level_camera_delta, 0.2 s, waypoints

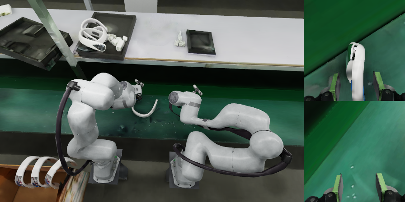R 314 1034 574, 54 76 36, 55 0 -84, 54. L -113 1177 693, 21 93 30, 84 -1 -55, 54. Camera 1211, 1 87 49, 100 -1 0

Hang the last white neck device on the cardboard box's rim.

R500500500500500500499 L500499501502501501499
